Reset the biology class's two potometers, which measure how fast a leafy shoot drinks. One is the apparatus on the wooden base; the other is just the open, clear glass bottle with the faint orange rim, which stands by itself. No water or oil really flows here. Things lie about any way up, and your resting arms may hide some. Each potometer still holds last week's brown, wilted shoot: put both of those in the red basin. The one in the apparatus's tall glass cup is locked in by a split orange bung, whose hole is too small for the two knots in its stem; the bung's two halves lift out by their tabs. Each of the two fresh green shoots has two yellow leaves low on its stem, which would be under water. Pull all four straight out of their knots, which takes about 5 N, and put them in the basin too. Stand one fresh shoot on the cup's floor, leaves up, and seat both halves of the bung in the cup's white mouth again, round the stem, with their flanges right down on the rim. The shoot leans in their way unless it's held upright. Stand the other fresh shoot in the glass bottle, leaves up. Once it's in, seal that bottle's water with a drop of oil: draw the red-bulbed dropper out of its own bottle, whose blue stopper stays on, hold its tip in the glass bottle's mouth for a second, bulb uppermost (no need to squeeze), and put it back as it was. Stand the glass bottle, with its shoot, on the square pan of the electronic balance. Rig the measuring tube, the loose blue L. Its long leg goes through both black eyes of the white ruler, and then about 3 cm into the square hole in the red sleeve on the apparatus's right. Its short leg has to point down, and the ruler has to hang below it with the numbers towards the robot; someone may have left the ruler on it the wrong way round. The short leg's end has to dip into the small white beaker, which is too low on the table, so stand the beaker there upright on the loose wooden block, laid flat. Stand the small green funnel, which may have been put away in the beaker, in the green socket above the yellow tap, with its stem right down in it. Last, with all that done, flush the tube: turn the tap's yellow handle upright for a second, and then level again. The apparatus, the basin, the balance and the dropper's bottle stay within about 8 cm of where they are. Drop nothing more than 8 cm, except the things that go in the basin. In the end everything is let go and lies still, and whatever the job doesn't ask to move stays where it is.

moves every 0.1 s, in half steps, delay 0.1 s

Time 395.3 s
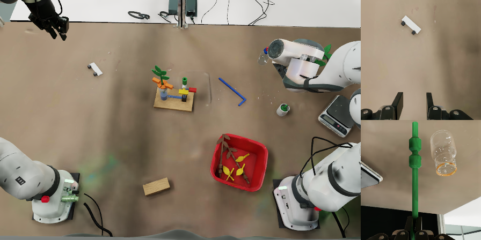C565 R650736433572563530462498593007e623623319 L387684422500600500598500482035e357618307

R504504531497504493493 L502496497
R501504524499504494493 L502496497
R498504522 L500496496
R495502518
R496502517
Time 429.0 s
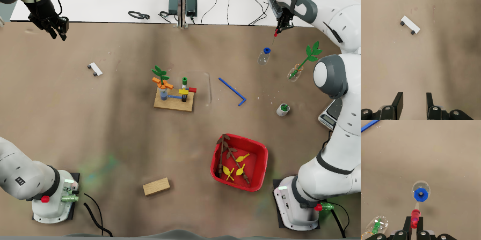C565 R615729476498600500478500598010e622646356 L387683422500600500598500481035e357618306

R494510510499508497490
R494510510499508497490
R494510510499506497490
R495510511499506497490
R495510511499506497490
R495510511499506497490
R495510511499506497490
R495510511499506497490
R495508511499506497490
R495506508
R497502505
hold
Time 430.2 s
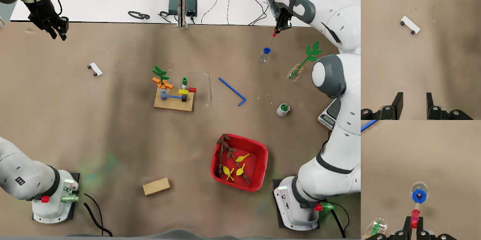C565 R614730477499600500480500598010e622647357 L387683422500600500598500481035e357618306

hold
hold
hold
R504500498
R504500498
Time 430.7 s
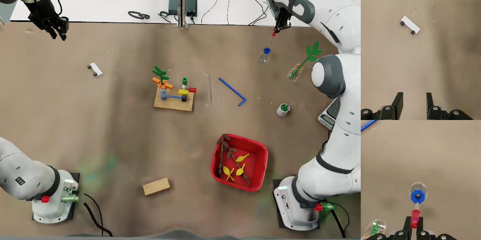C565 R614730477499600501481499598010e621647358 L387683422500600500598500481035e357618306

R504500498
R504500498
R503500495
R503500495
R502500497496500502490
R502500497497500505490
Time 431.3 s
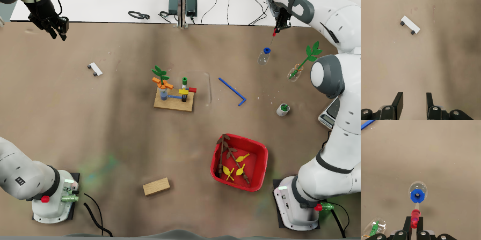C565 R614730477499600500481499598010e621648358 L387683422500600500598500481035e357618306

R501500498497500508490
R501500498496498509490
R501498498496498509490
R501498498498498511490
R500498500497496512490
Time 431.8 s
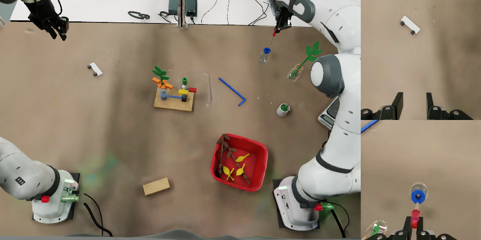C565 R614730477497600499482500598010e622648358 L387683422500600500598500481035e357618306

R499500497498494511490
R498500499497494508490
R497500498498494506490
R495498497498494506490
R495498497498494506490
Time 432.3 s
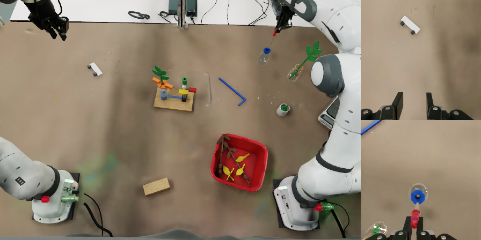C565 R615730478495600499483500599010e622649359 L387683422500600500598500481035e357618306

R496498495498494506490
R496498495498494506490
R496498495498494506490
R496498495498494506490
R496498495498494506490
R499498497500496504490
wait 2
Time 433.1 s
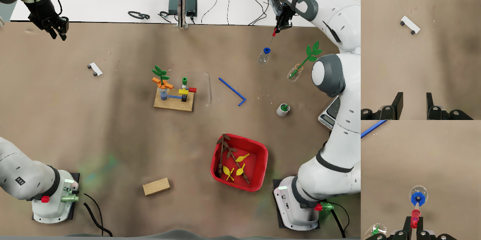C565 R614730477493600498482500598010e623649359 L387683422500600500598500481035e357618306

hold
hold
R498504499
R501508498
R503512499
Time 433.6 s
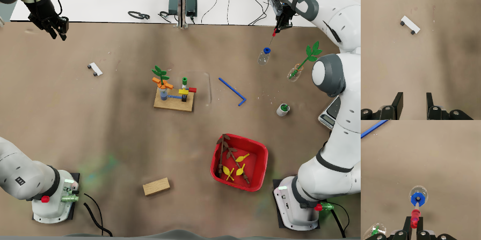C565 R614730477493600498481500598010e623649359 L387683422500600500598500481035e357618306

R503518499
R504522500
R504524500
R503524502
R502524501
R501524503
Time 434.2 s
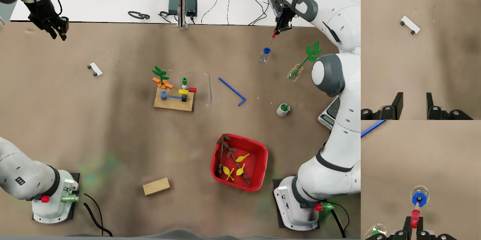C565 R615733477493600497481502598010e623650360 L387683422500600500598500481035e357618306

R501526503
R501528503
R501528503
R502528501
R502528501
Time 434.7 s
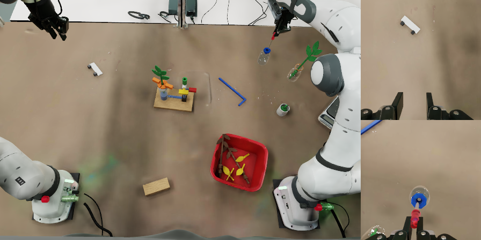C565 R615736477493600497481502598010e623651361 L387683422500600500598500481035e357618306

R500532500
R500536500
R500544500
R502550501
R502552501503500502490
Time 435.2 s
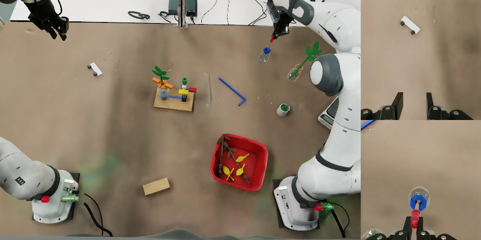C565 R615742477492600497481502598010e623652361 L387683422500600500598500481035e357618306

R503550499
R503540499
R503534499
R500528500
R500522500
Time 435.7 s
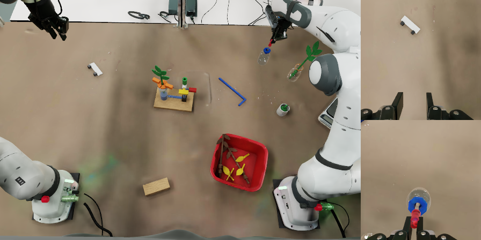C565 R615749477492600496481502598010e624653363 L387683422500600500598500481035e357618306

R500522500
R500522500
R500524500
R501526498
R501522498
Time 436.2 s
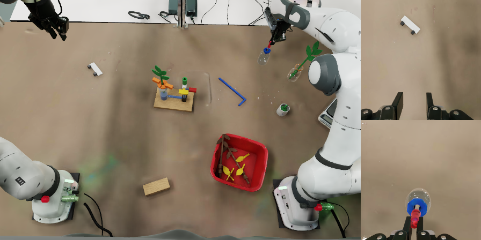C565 R615752478492600497481502598010e624654363 L387683422500600500598500481035e357618306

R501516498
R500510500
R500508500
R501506498
R501504498
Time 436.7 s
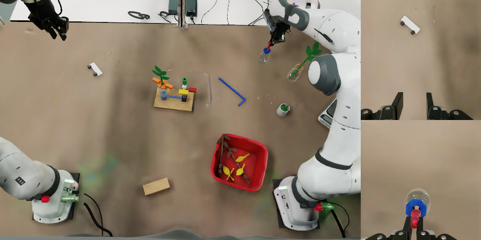C565 R615753478492600497481501598010e624655363 L387683422500600500598500481035e357618306

R501502498
R499502497
R499502497
R499502497
R502502497
R502502497
R500502496
R500500496
R500500496
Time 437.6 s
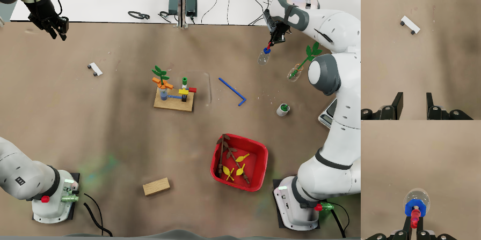C565 R615754478492600498481501598010e624655363 L387683422500600500598500481035e357618306

R500498496
R500496496
R500496496
R500498496
R500500496
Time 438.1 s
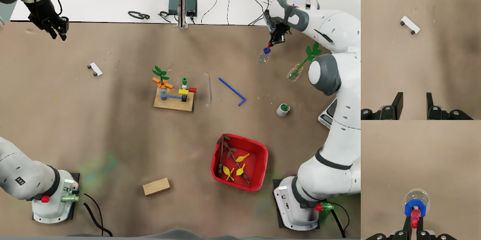C565 R615755478492600498481500598010e624654363 L387683422500600500598500481035e357618306

R500502496
R499502497
R499502497
R499504497
hold
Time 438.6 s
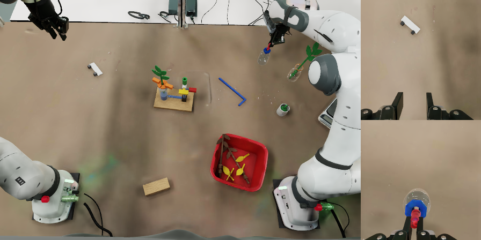C565 R615755478492600498481500598010e624654363 L387683422500600500598500481035e357618306

R500504500
R500504500
R500506500
R500508500
R500508500
R499510502
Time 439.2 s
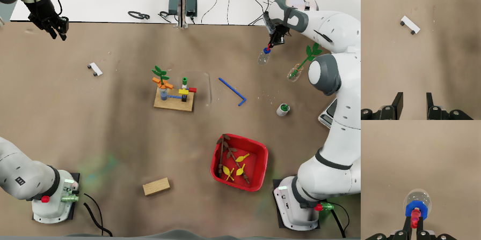C565 R615757477492600498481500598010e624654363 L387683422500600500598500481035e357618306

R501514503
R501518503
R501516503
R501522503
R501528503
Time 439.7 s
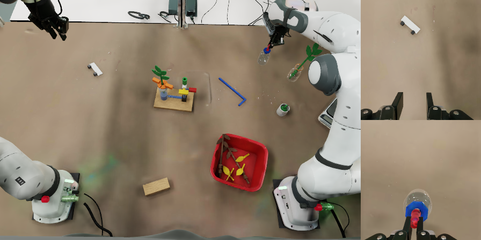C565 R615757477491600498481500598010e624654363 L387683422500600500598500481035e357618306

R501528503
R501528503
R502528501
R502528501
R502528501
R502528501
R502528501
R502528501
R502528501
R502528501
R500528500
R500528500
R500528500
R500528500
R500522500
R500516500
R500510500
R500504500
R500498500
R500492500
R500486500
R500480500
R500480500
R502480501
R502480501
R502482501
R502482501
R502482501
R500482500
R500482500
R501482498
R501486498
R501486498
R501488498
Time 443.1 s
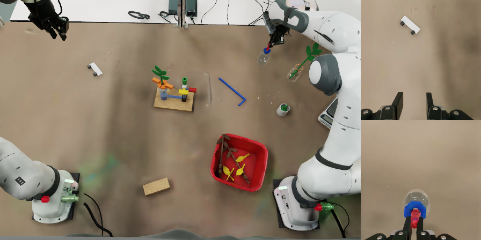C565 R615756478491600499481499598010e624654363 L387683422500600500598500481035e357618306

R501488498
R501488498
R501488498
R501488498
R503492499
R503496499
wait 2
